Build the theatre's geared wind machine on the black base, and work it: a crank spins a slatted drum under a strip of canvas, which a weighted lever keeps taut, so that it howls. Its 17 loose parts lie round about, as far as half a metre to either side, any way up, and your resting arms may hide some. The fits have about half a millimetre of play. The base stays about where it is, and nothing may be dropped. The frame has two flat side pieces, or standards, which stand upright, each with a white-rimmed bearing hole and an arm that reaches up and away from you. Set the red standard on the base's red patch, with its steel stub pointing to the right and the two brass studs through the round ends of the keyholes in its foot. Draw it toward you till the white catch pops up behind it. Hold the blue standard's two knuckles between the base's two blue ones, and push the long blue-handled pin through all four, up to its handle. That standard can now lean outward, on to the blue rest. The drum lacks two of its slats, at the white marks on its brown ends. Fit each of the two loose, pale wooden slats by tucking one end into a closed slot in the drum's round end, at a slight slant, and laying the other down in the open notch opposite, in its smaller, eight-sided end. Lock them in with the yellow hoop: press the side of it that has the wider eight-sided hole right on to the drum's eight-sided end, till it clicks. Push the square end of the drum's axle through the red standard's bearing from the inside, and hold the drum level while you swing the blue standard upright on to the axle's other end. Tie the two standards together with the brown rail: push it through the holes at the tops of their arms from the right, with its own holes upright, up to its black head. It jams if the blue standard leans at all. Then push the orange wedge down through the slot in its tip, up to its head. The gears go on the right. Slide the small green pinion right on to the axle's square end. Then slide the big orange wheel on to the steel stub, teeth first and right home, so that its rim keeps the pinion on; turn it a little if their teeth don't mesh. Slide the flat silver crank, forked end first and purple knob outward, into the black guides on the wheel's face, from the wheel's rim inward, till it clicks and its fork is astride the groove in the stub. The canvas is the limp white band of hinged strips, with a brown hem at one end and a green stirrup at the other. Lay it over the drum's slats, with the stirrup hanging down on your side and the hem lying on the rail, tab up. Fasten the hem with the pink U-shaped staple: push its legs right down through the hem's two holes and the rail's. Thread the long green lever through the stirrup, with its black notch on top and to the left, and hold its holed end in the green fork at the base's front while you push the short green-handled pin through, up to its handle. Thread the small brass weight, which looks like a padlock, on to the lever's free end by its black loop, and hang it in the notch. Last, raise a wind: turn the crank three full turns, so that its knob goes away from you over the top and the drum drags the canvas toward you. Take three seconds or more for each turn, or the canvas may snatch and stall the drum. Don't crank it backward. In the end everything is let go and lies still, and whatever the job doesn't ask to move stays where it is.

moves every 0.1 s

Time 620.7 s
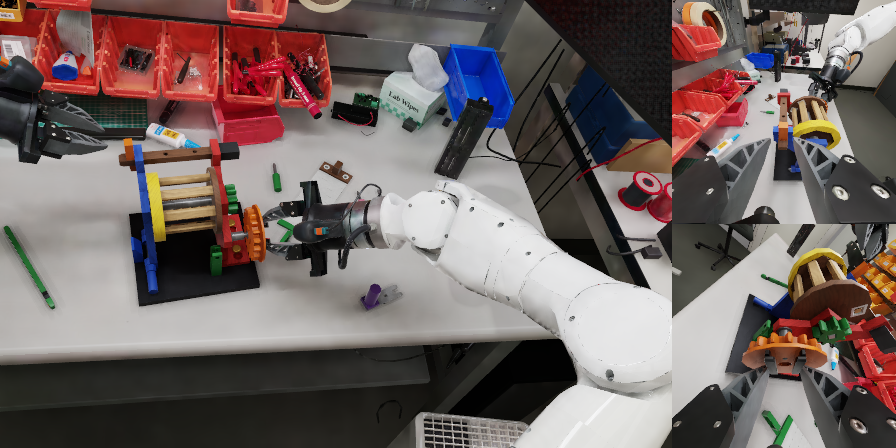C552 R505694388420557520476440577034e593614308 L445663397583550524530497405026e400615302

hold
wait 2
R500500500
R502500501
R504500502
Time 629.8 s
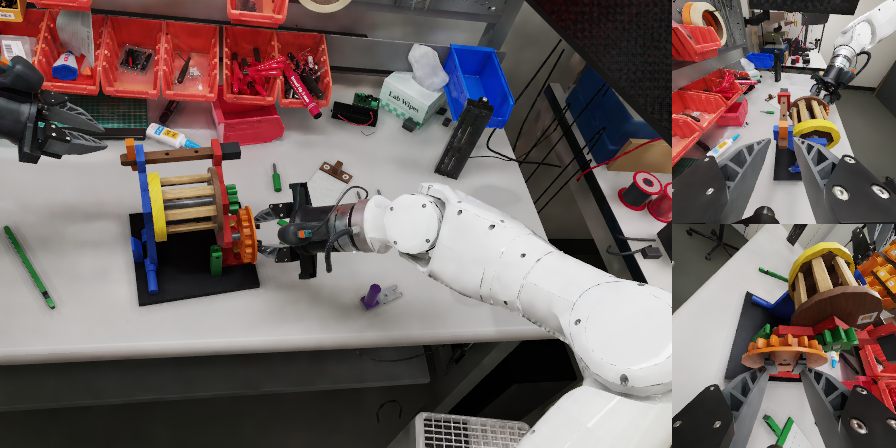C552 R502694387425561525477441577034e592611307 L445663397583550524530497405026e400615302

R495500498
R494500498
R493500497
R494500498
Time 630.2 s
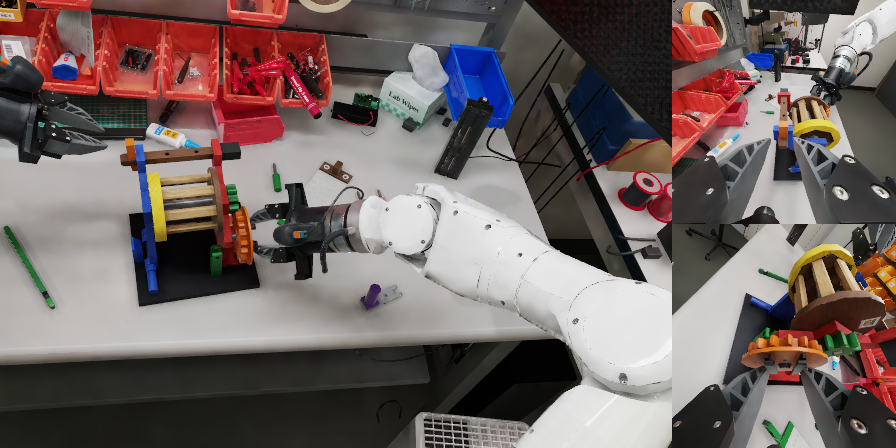C552 R500694387425561525477441577034e591610307 L445663397583550524530497405026e400615302

R495500498
R495500498
R496499498
R497500498
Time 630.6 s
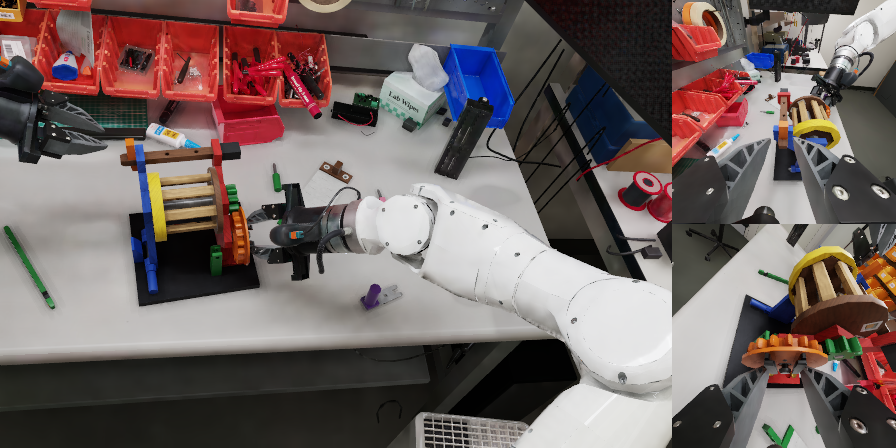C552 R499694386425561525477441577034e591610307 L445663397583550524530497405026e400615302

R498500499
R498500499
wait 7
R499500499
R498500499
R498500499
R497499498
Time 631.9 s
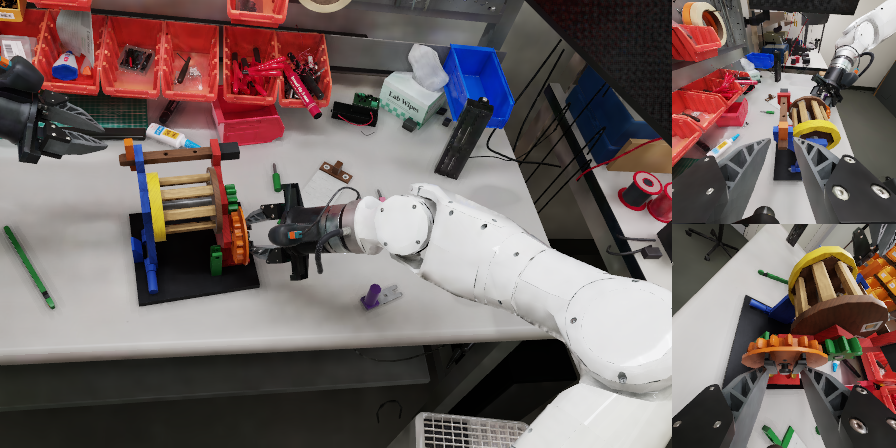C552 R499694386425561525477441577034e591610307 L445663397583550524530497405026e400615302

R500500500
hold
hold
hold
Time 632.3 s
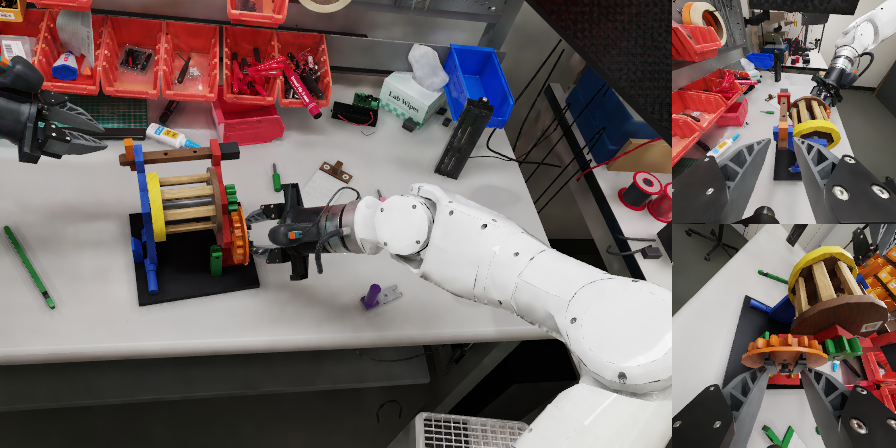C552 R499694386425561525477441577034e591610307 L445663397583550524530497405026e400615302

hold
R500500500500500500514
R500500500500500500510
R500500500500500500508
hold
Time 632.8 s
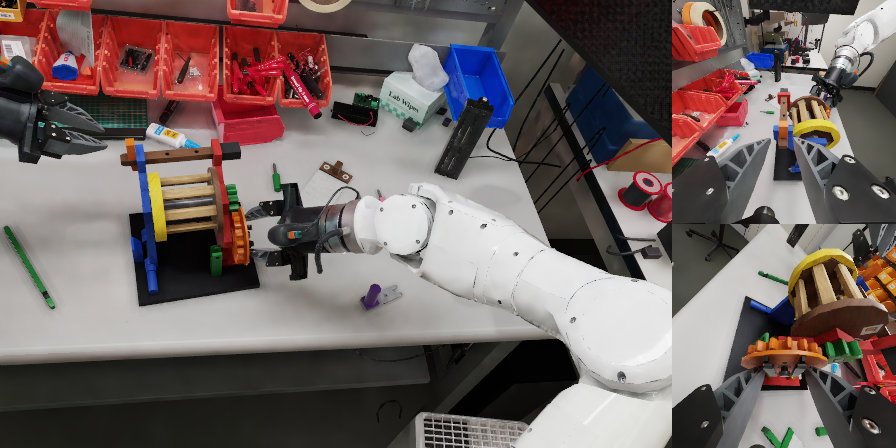C552 R499694386425561525477441577043e591610307 L445663397583550524530497405026e400615302

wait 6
R504497499
R508494498
R513491496500501499500
R517490495500501498500
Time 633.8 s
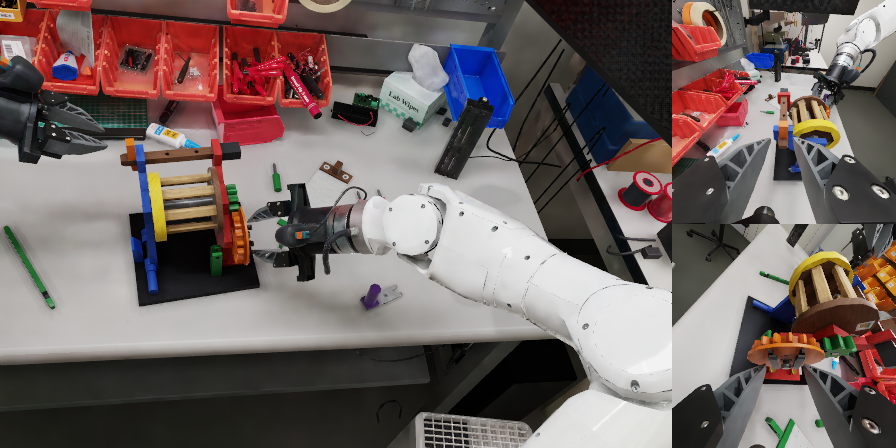C552 R502692385426562525477441578043e593609305 L445663397583550524530497405026e400615302

R521492494500501495500
R524494494501501492500
R524498493501501488500
R525502494500501485500
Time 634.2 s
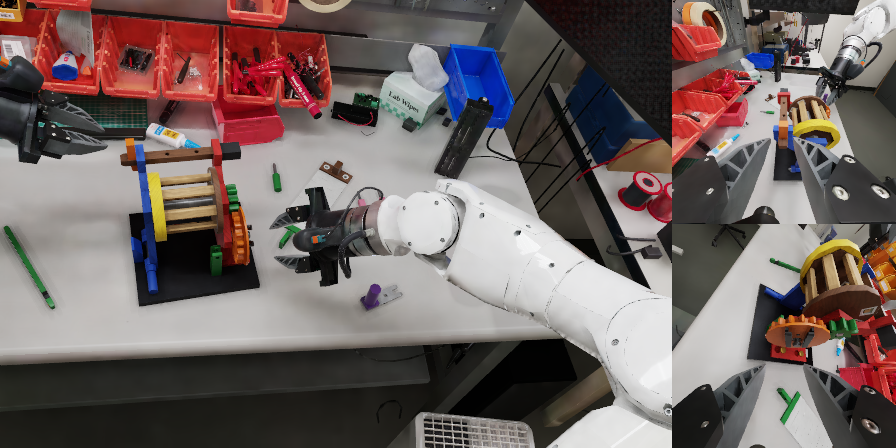C552 R512692382435572526471445579043e595604299 L445663397583550524530497405026e400615302

R522504494500501483500
R520506494501502482500
R519507493501501481500
R519507493500501481500
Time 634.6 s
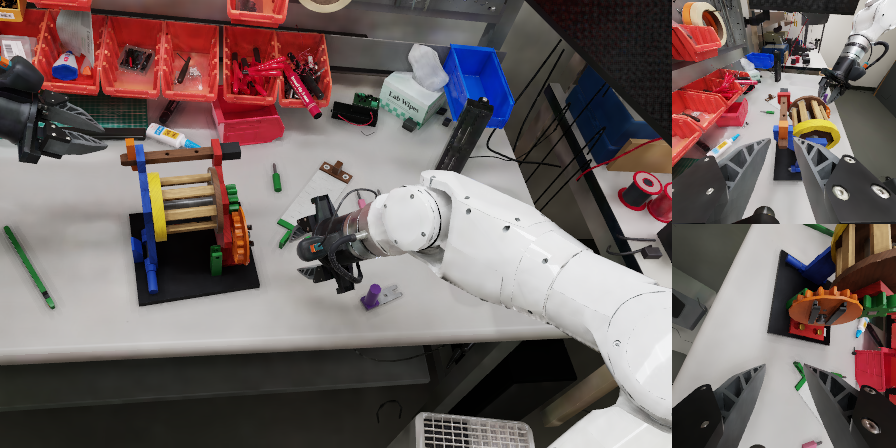C552 R521695380457586528461455580043e590597298 L445663397583550524530497405026e400615302

R519507494500502481500
R519508493500501480500
R519508493499501480500
R519507494499501481500
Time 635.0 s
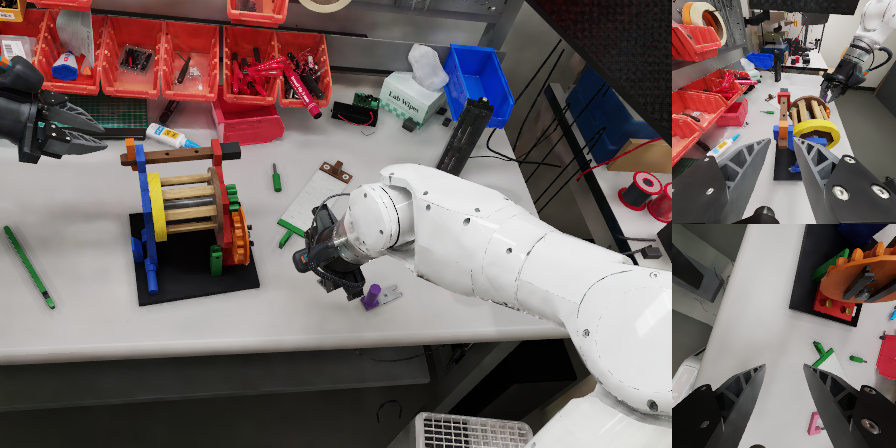C552 R530699377483594528453467582043e581591299 L445663397583550524530497405026e400615302

R520508494500501481500
R520508494500502480500
R520508493499502480500
R519508493499501480500
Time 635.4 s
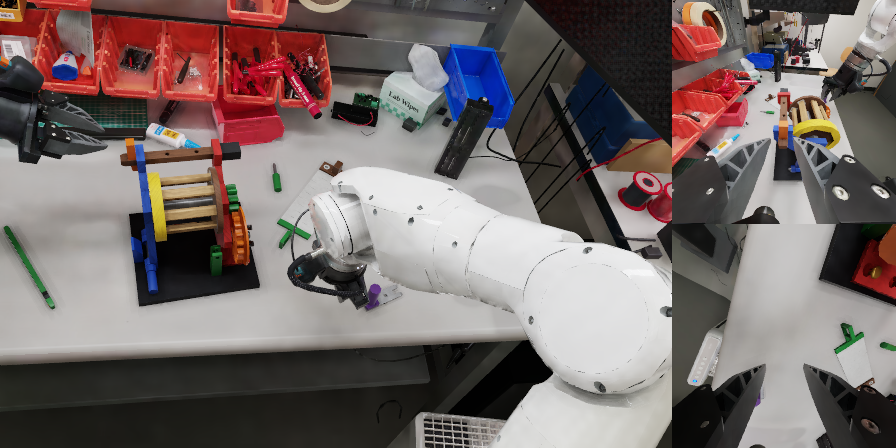C552 R538702375510596527449481584043e569587301 L445663397583550524530497405026e400615302

R520509494500501481500
R518509495500501483500e472501510
R512507495499501488500
R509506496499500491500
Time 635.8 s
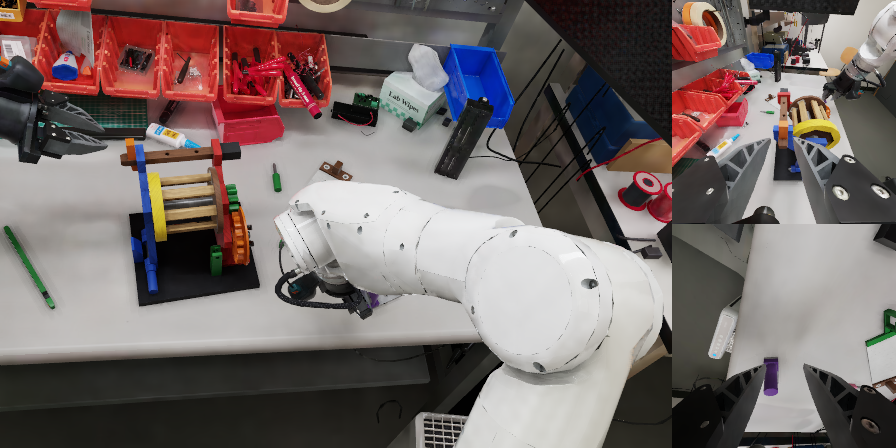C552 R545705373530592526448492585043e559587305 L445663397583550524530497405026e400615302

R509504498500500492500
R510504497500500492500
R508503498500500494500
R507503498499500495500
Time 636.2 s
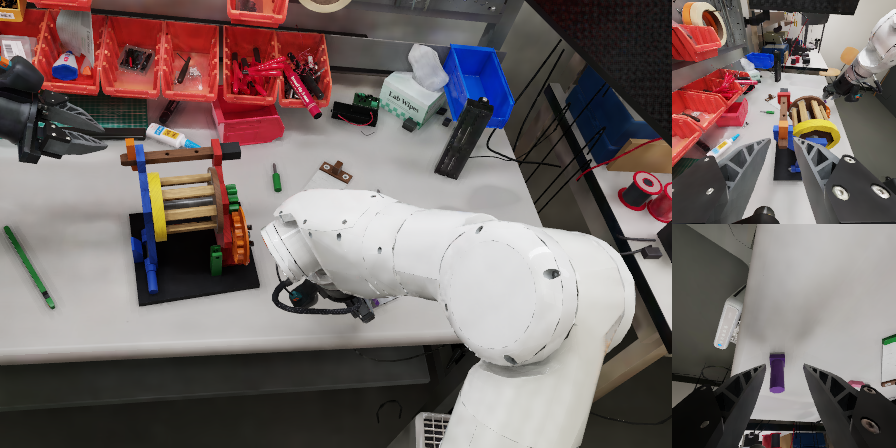C552 R548706372538589526448497586043e554587306 L445663397583550524530497405026e400615302

R507503498499501495500
R507503499500501495500
R506502499500500496500
R504501499
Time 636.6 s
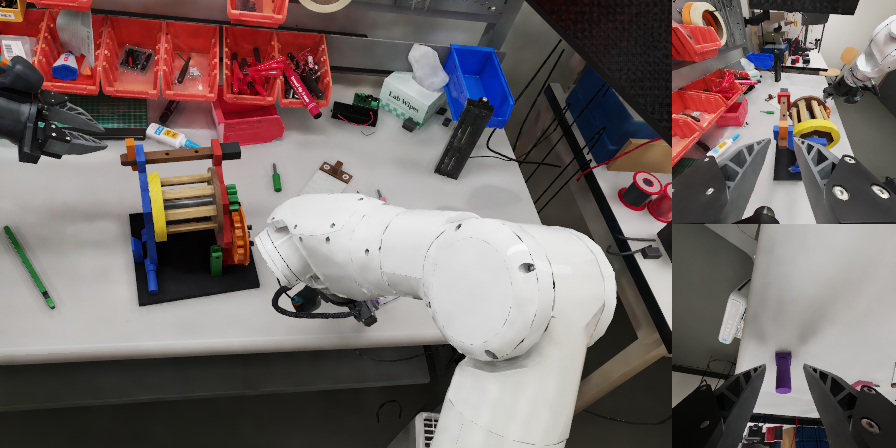C552 R551707371543587525449500586043e552588307 L445663397583550524530497405026e400615302

hold
hold
hold
R502503500501500498500
R503506501
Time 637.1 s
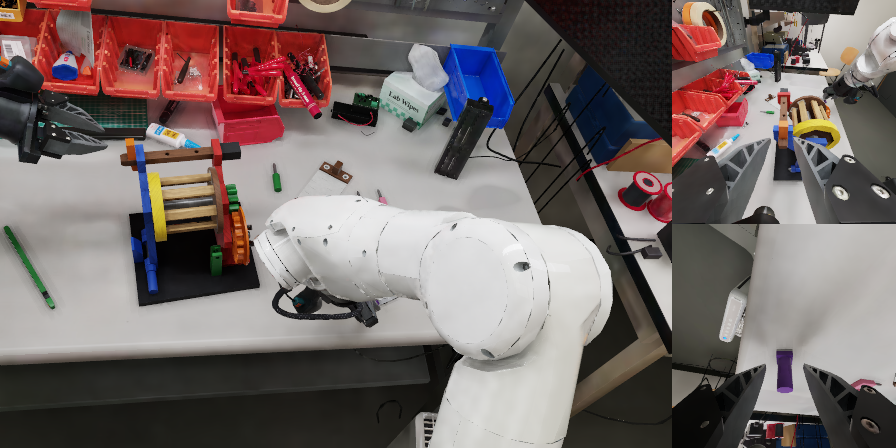C552 R551708371544586526449500586043e551588308 L445663397583550524530497405026e400615302

R502507501501499498500
R502506502
R502507501
R503507502501500499500
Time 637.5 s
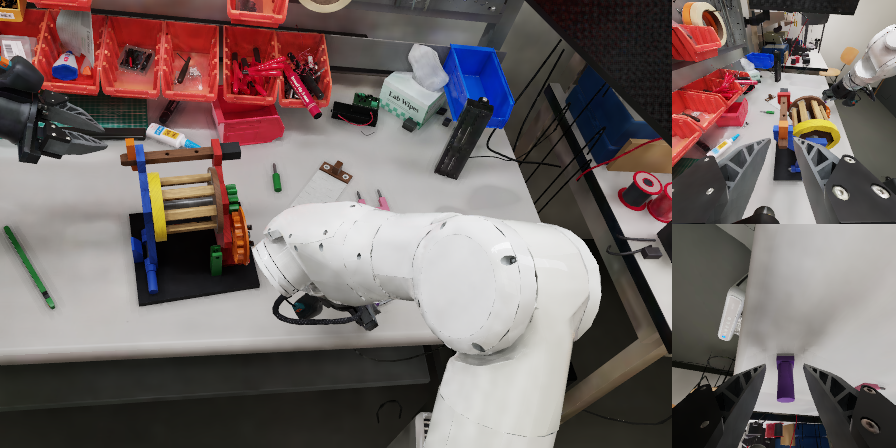C552 R553710372546585527449500586043e550590309 L445663397583550524530497405026e400615302

R503507502
R503507502
R503506503
R503506503
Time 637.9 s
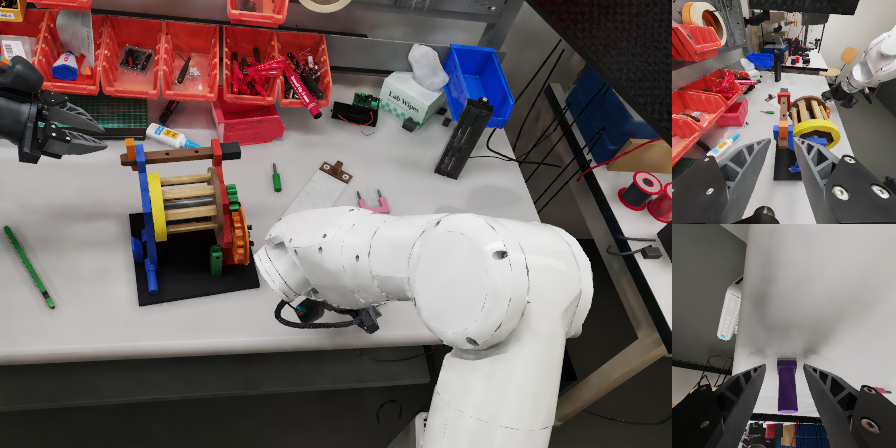C552 R554713372547584527449501586043e550592311 L445663397583550524530497405026e400615302

R502504503
R503504503
R503505504
R502504503
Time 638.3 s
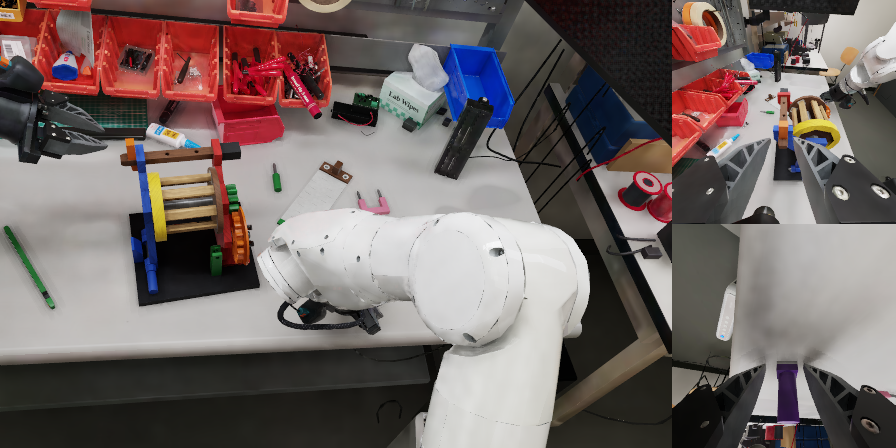C552 R555715372547584527449501586043e550593312 L445663397583550524530497405026e400615302

R500501502
R500499502
R500499502
R500499502
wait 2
R500500501500500500460
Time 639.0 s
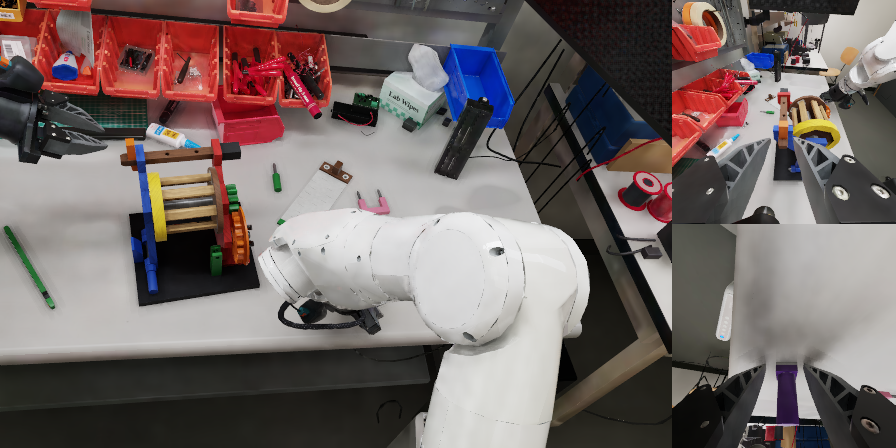C552 R555715373546584527449500586036e550593312 L445663397583550524530497405026e400615302

R500500501500500500460
R500500500500500500472
R500500499500500500478
R500500499500500500478
R500500499500500500478
R500500500
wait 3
R499495500
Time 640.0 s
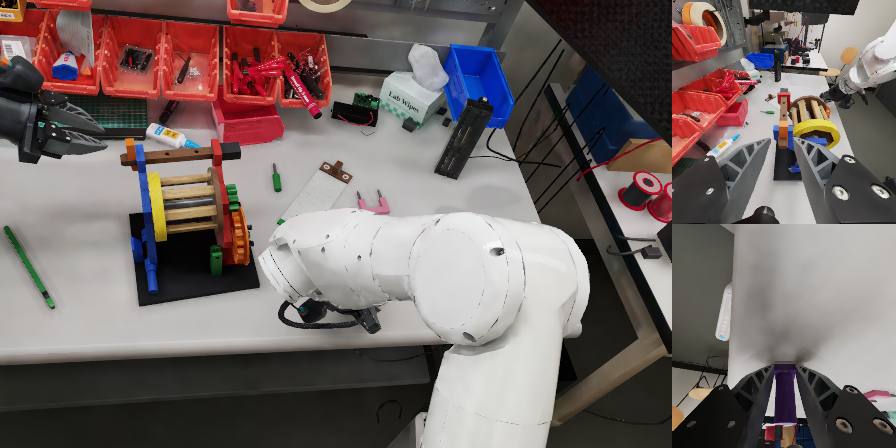C552 R555715373546584527449500586023e551593311 L445663397583550524530497405026e400615302

R499490500
R496483500500499502490
R492479499499499505490
R488475500499499509490
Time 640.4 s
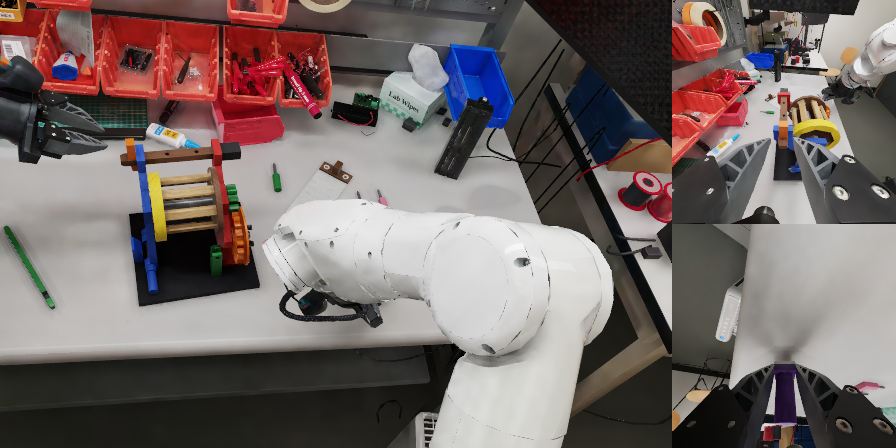C552 R553709373542587527448499585023e554589307 L445663397583550524530497405026e400615302

R486474500500498512490
R484476499499497516490
R482479499498497518490
R482481500499498519490
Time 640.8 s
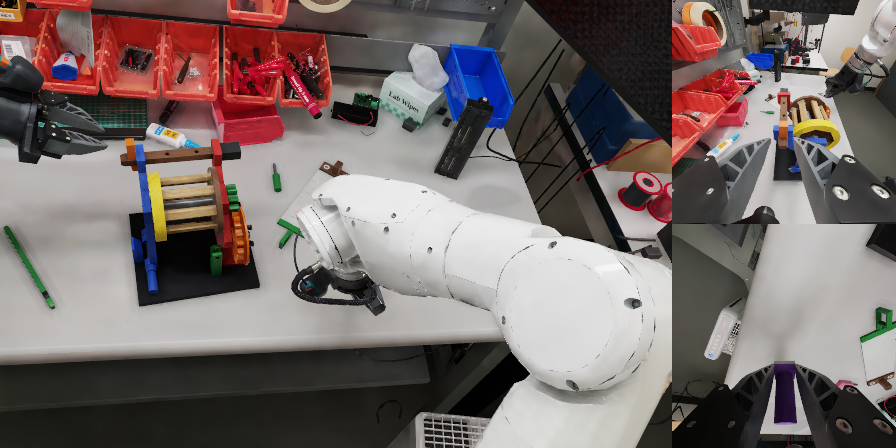C552 R546700372520594526445489583023e566584300 L445663397583550524530497405026e400615302

R483482499498497520490
R483482498498497520490
R484482500499498520490
R484482500498497520490
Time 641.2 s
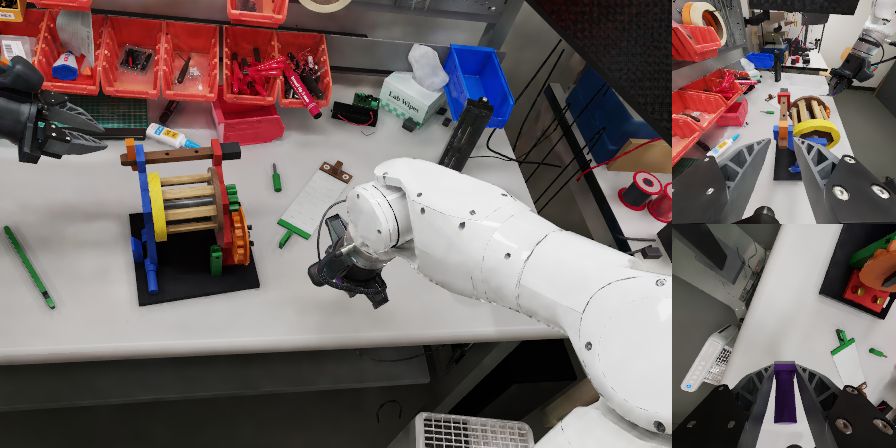C552 R538694371492597523445476580023e580586293 L445663397583550524530497405026e400615302

R484482501498497520490
R485482501498498520490
R484483499498498520490
R483483500498497520490
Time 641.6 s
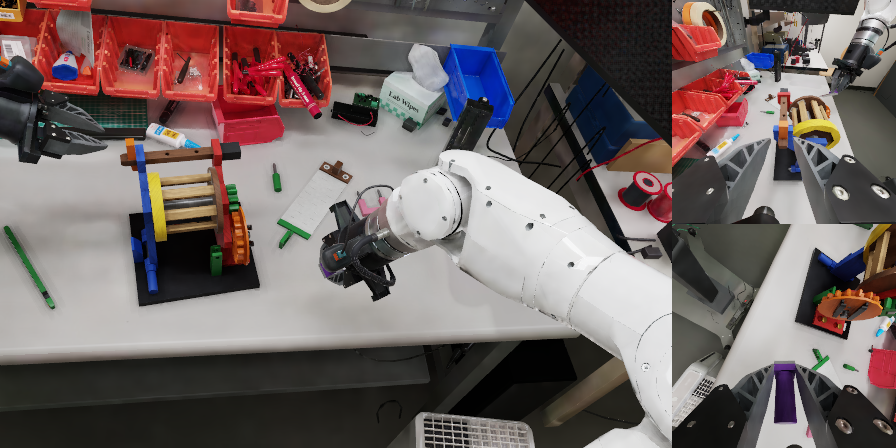C552 R531687370464591519450464578023e592592290 L445663397583550524530497405026e400615302

R483483499498497520490
R484484500497497519490
R484484499497497519490
R484484500498497519490
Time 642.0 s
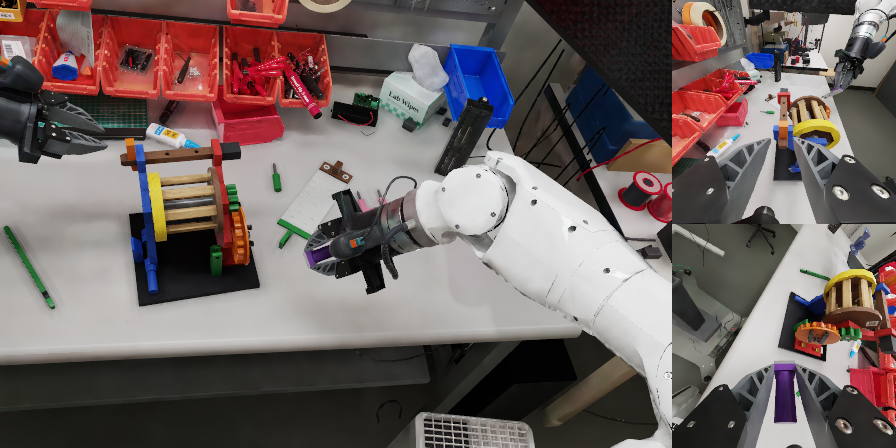C552 R523680370439578513457453577023e599599289 L445663397583550524530497405026e400615302

R484484499497497520490
R484484499497497520490
R484485499497497519490
R482486499497497518490
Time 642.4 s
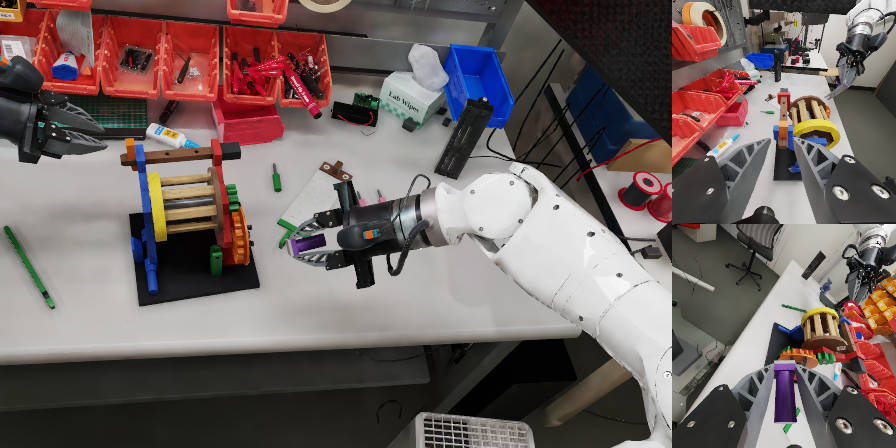C552 R516673369419559507467445577023e602606291 L445663397583550524530497405026e400615302

R480487500498497517490
R483493501498498512490
R487497501498499507490
R490498501499500504490
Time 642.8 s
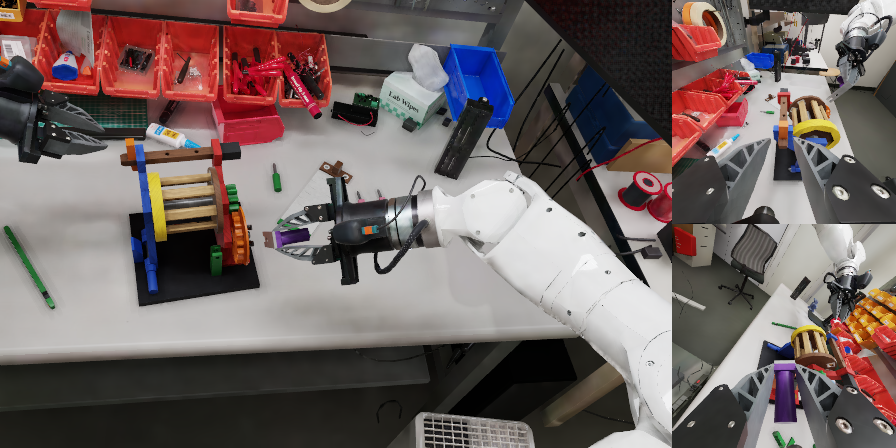C552 R510670369411546504474442577023e603610295 L445663397583550524530497405026e400615302

R491497501500500504490
R494498500e502507503
R494501499
R493502499499499501490
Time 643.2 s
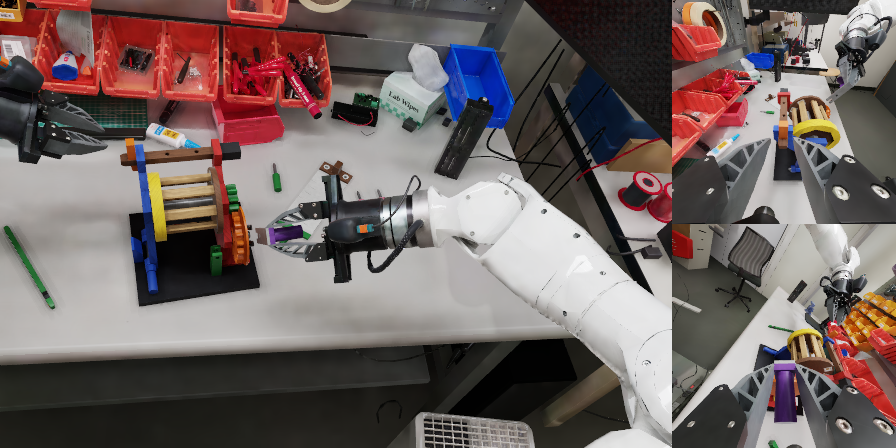C552 R507669369410543504475442577023e603612295 L445663397583550524530497405026e400615302

R492502500
R493501501500499501490
R496500501
hold
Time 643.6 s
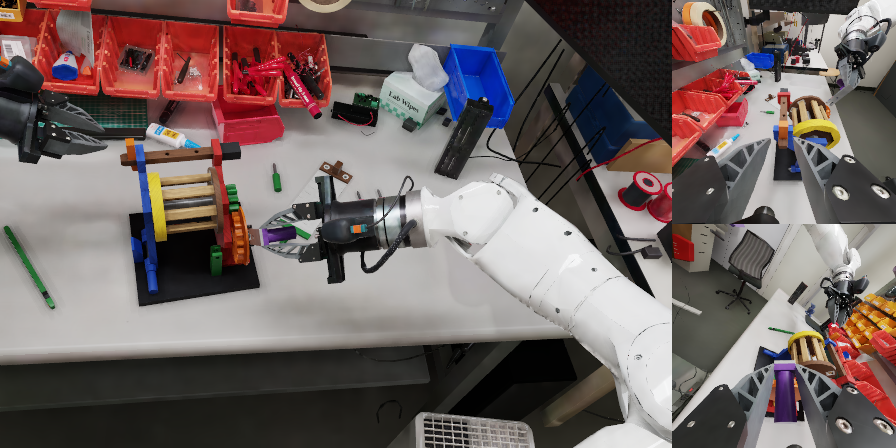C552 R505670369409542503475442577023e602612297 L445663397583550524530497405026e400615302

hold
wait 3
R500501501500502500490
R501502501500503499490
R501504500
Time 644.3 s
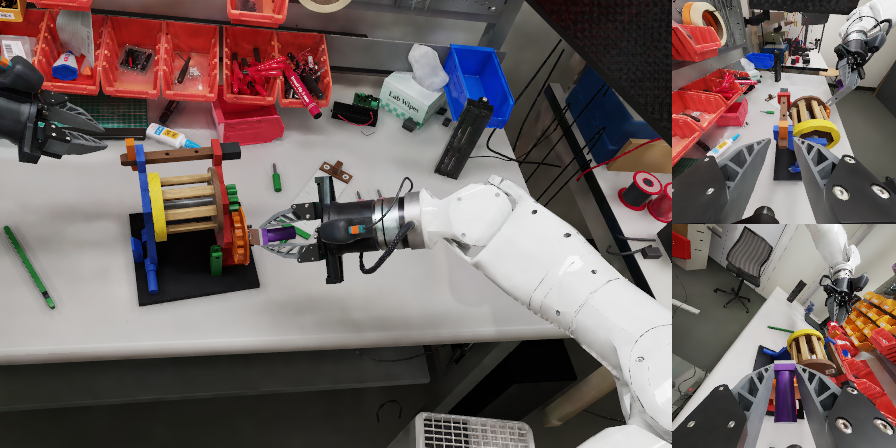C552 R505670370410543505476442578023e602612297 L445663397583550524530497405026e400615302

R499503502
R498504502
R498503501
R499502501
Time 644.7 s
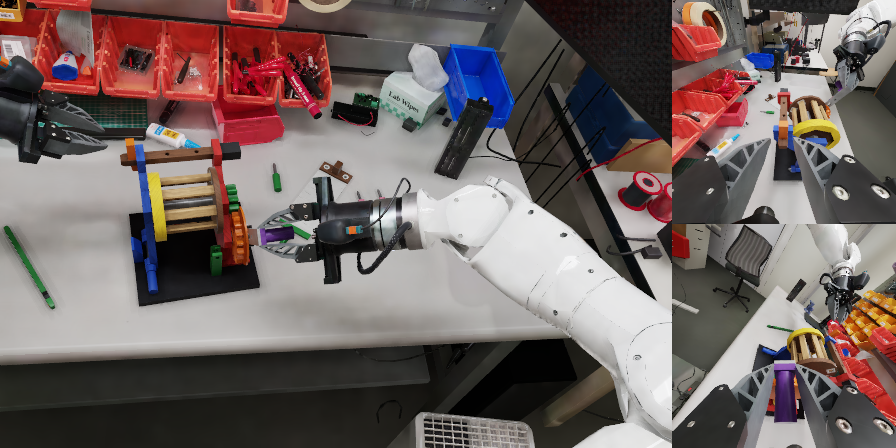C552 R505671370410543505477442578023e602612297 L445663397583550524530497405026e400615302

hold
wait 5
R499501500
R499502501
R499502501499501499490
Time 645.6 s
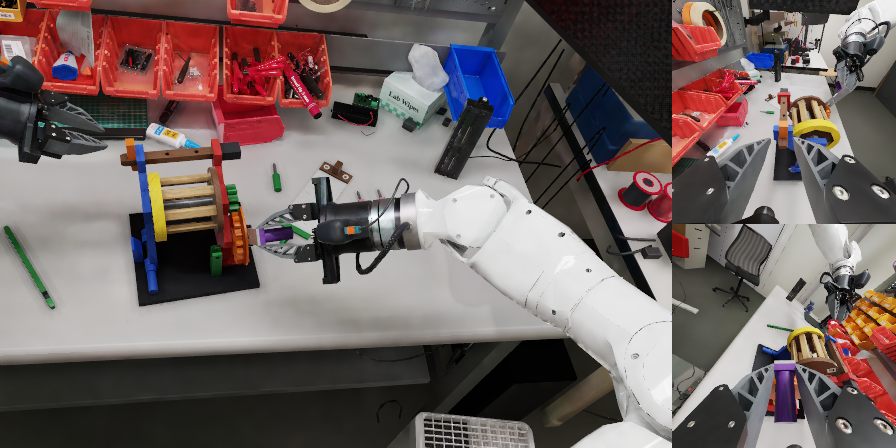C552 R504672370410543505477442578023e601612297 L445663397583550524530497405026e400615302

R499502502
hold
R499501501
R499501502
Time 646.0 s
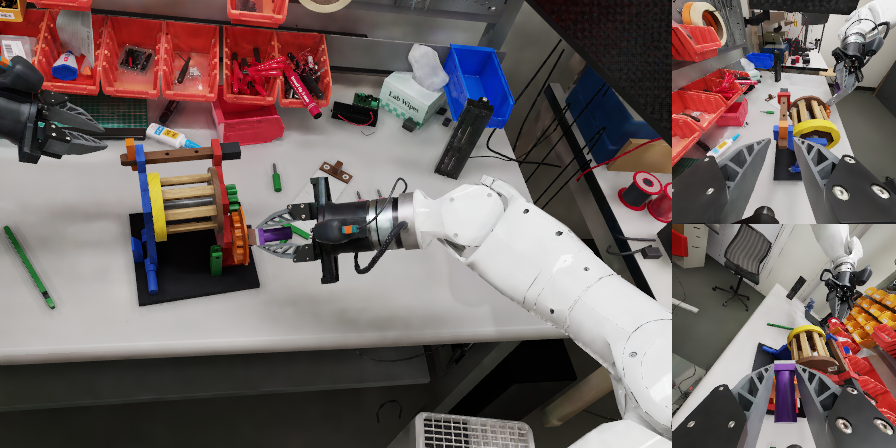C552 R504672371410544506477443578023e601612298 L445663397583550524530497405026e400615302

R499502502
R499501502
R499501501499500499490
R499502502
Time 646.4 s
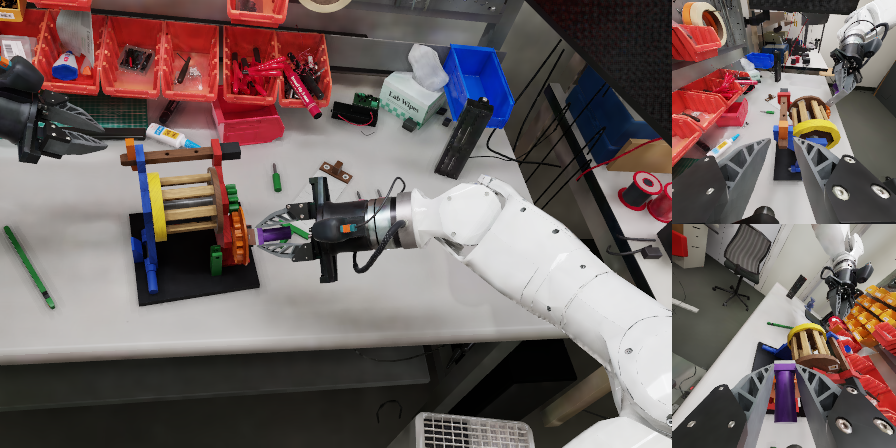C552 R504673372411544505477443579023e600612299 L445663397583550524530497405026e400615302

R499503502
R499503503
R499503503
R499503503
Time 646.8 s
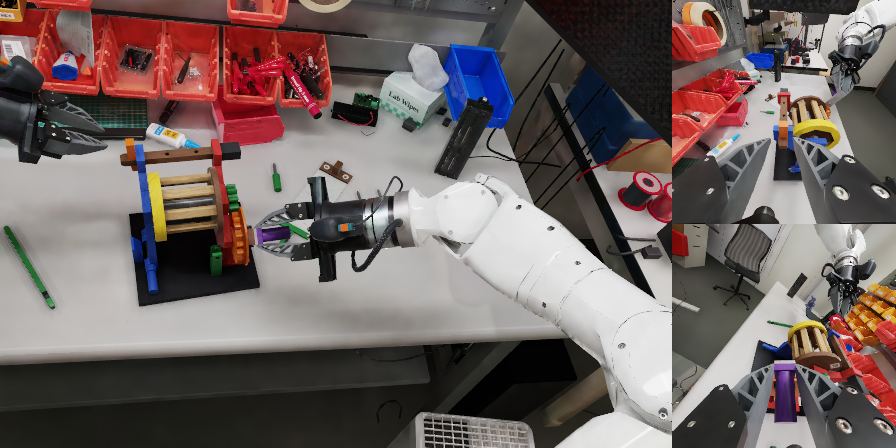C552 R503675373411545505476444579023e599612300 L445663397583550524530497405026e400615302

R499504503
R499504503
R499504502
R499504502
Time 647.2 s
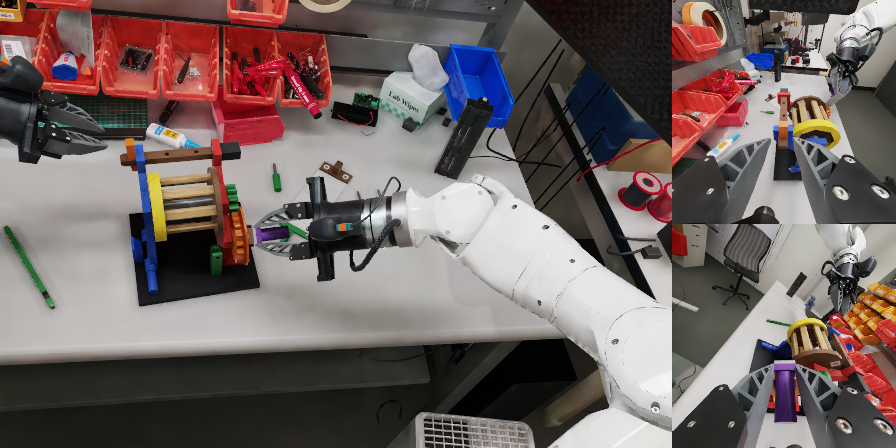C552 R503676374411545505477443579023e599613301 L445663397583550524530497405026e400615302

R499504502
R499505503
R499505503
R499504502
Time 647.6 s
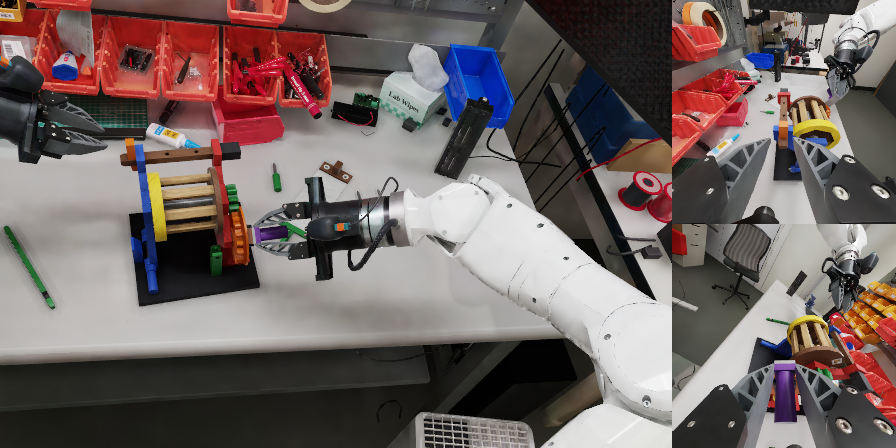C552 R503677375411545505477443579023e598613302 L445663397583550524530497405026e400615302

R499503501e502507502
R499503501e502507502
R500503501
R500503501
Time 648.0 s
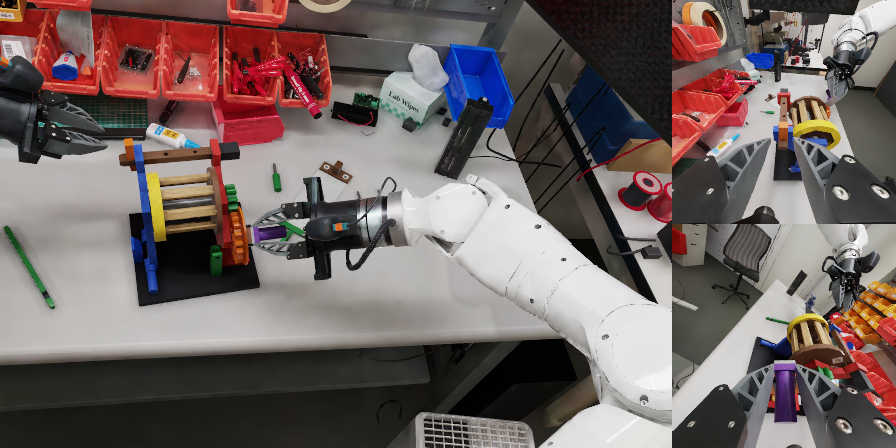C552 R502678376411544505477443579023e598615303 L445663397583550524530497405026e400615302

R500504502
R500504502
R499504502
R499504502
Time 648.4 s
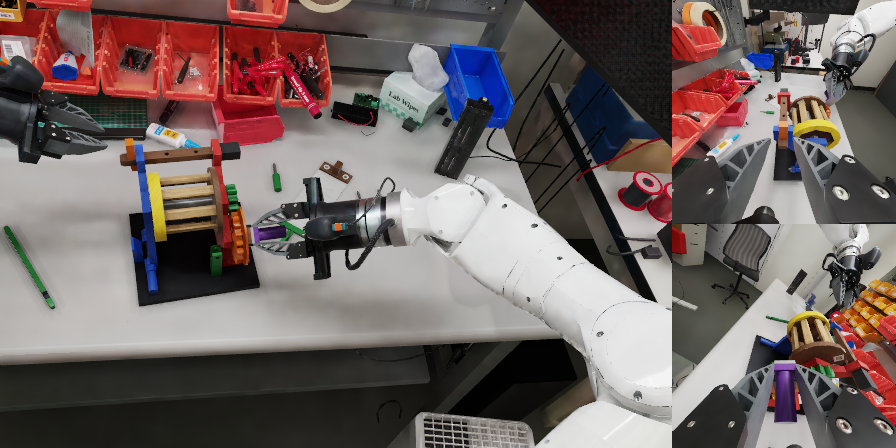C552 R502680376411545505477443579023e598615304 L445663397583550524530497405026e400615302

R499505502
R499505502
R499505502
R499504502
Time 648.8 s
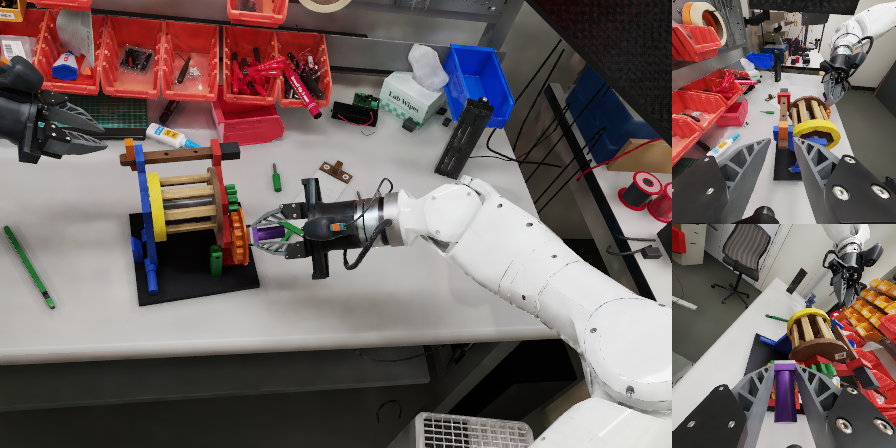C552 R502681377411545505477443579023e597616305 L445663397583550524530497405026e400615302

R499504502
R500504502e502507502
R500503501e502508501
R500503501
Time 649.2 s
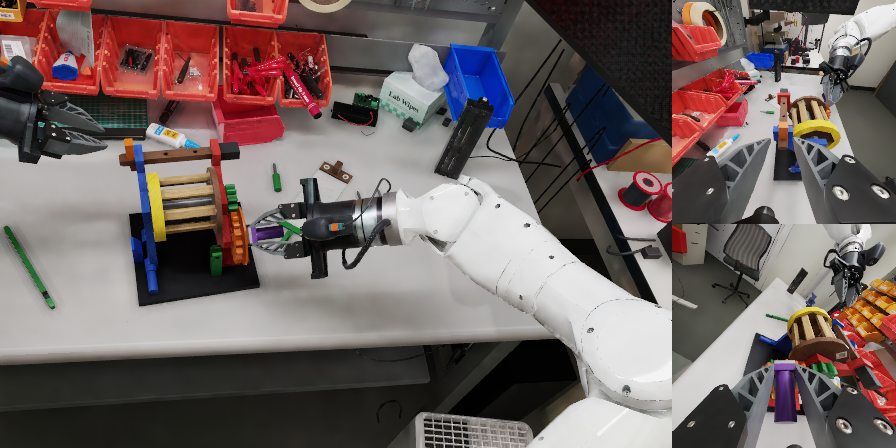C552 R501682378410544505476443579023e597618306 L445663397583550524530497405026e400615302

R500504502
R500500500
hold
hold
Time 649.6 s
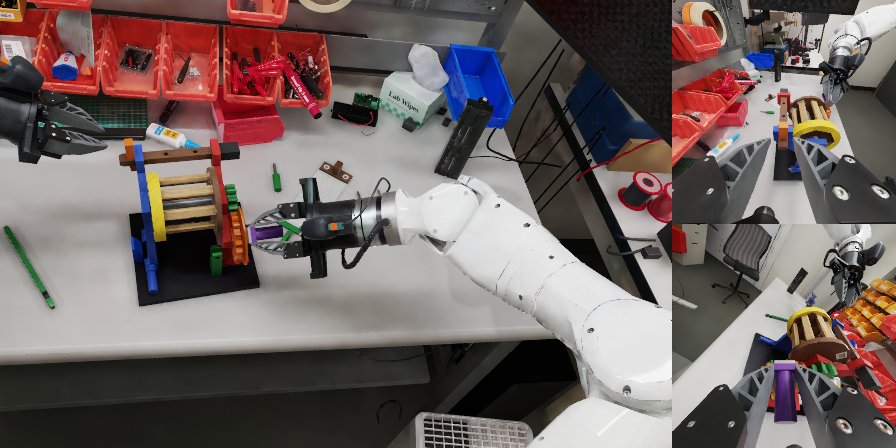C552 R501682378411544505476443579023e597618306 L445663397583550524530497405026e400615302

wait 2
R500501501
R500502501
R500503501
R500503502
R500500500
hold
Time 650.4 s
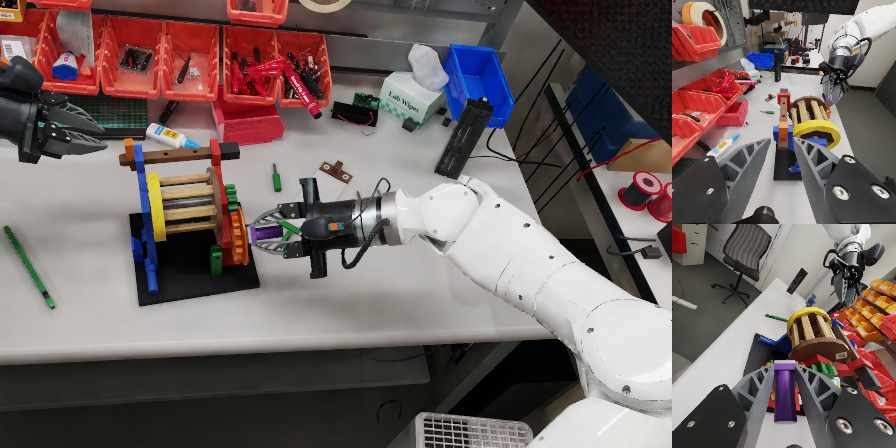C552 R501682378411544505476443579023e597618306 L445663397583550524530497405026e400615302

R501500500
hold
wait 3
R500500499500500500514
R500500499500500500514
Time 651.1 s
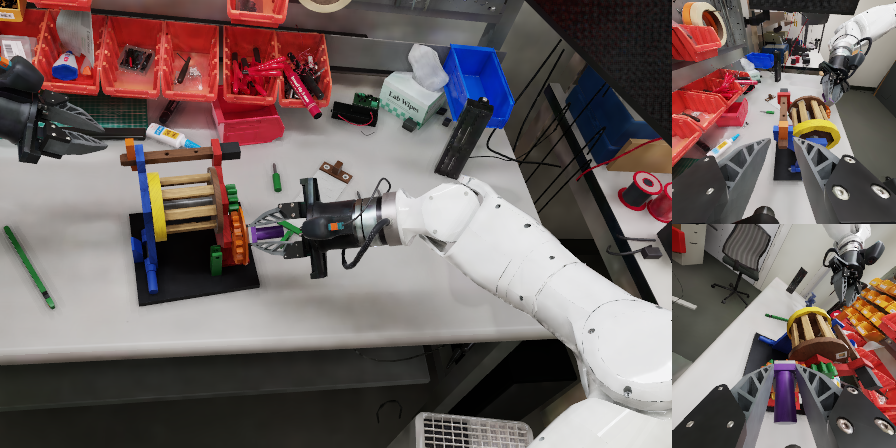C552 R501682378411545505476444579029e597618306 L445663397583550524530497405026e400615302

R500500500500499500512
hold
hold
hold
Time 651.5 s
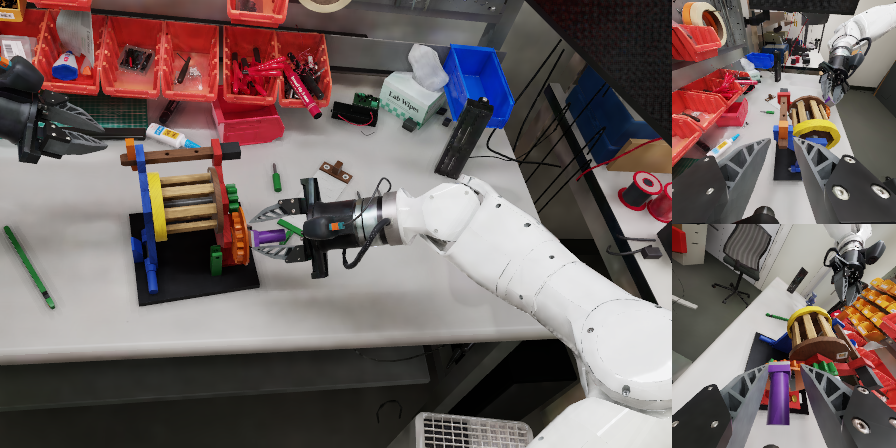C552 R502682378411545505476443579036e597618306 L445663397583550524530497405026e400615302

hold
hold
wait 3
R504498499
R508496499
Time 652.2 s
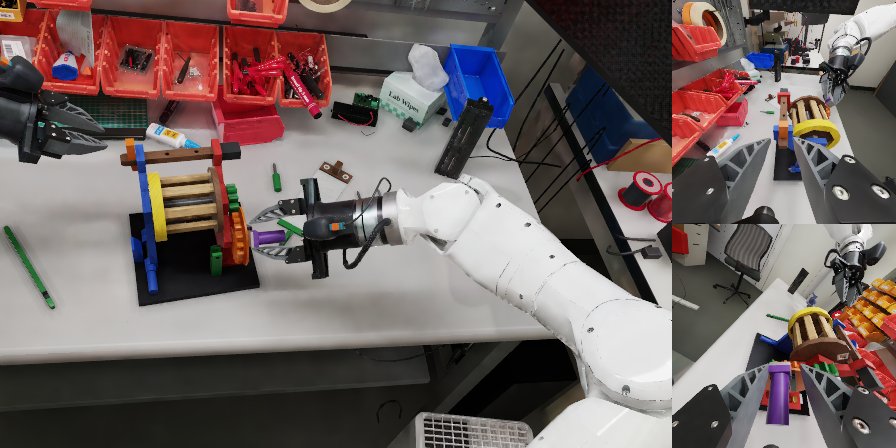C552 R502681378411545504476444579036e597618305 L445663397583550524530497405026e400615302

R514492500
R516491500
R513494502
R511495501
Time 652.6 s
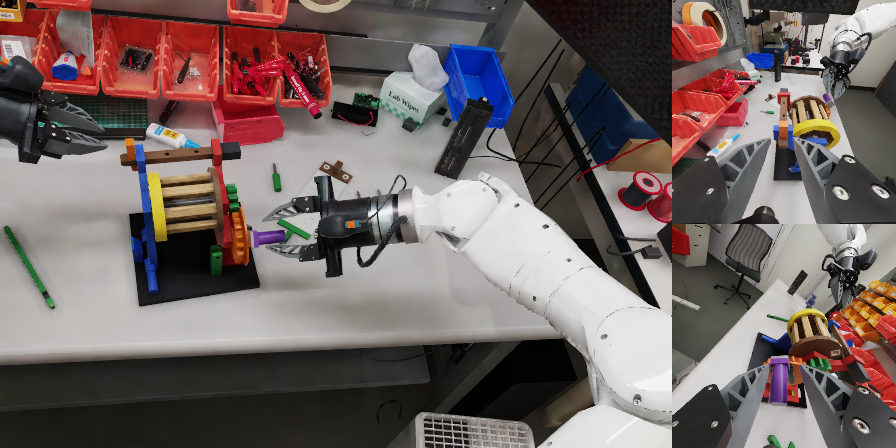C552 R507679377411545504475444579036e599618303 L445663397583550524530497405026e400615302

R510496500
R510495501
R509495501e507505494
R507497501e506505495
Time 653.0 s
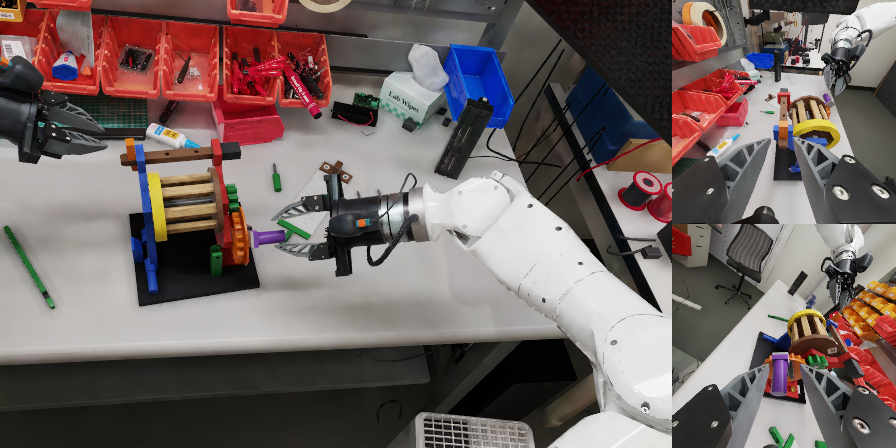C552 R510677377411545504476443579036e601618302 L445663397583550524530497405026e400615302

R507498501
R507499500
R508496500
R505497500
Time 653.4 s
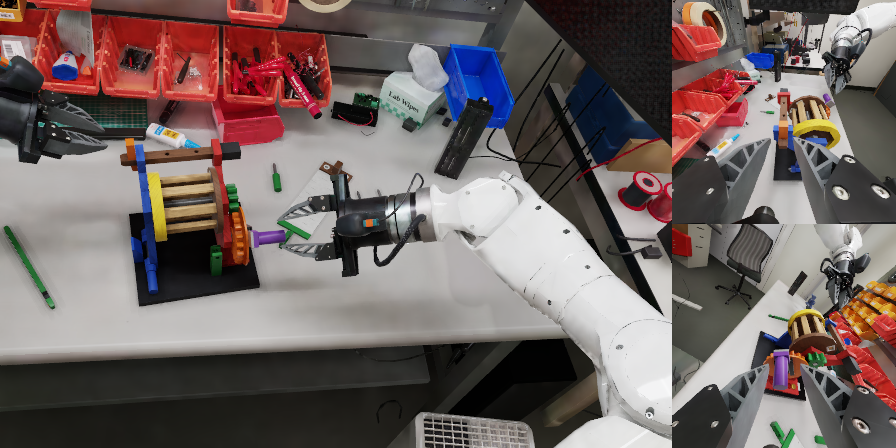C552 R512677377411545504476444579036e602619301 L445663397583550524530497405026e400615302

R503498501
hold
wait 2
R508498507502501498500
R514497512503500496500
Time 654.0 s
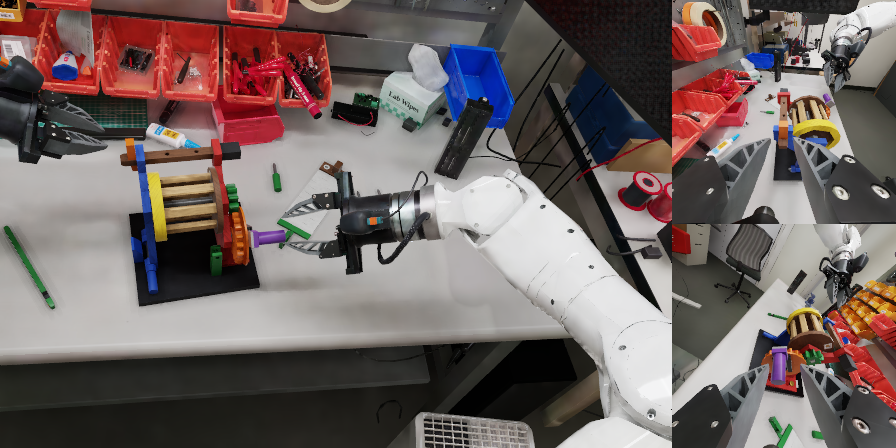C552 R514676378411546505475443578036e602619301 L445663397583550524530497405026e400615302

R520497518504500493500
R522498522505500491500
R524498525508499488500
R524499527509499485500
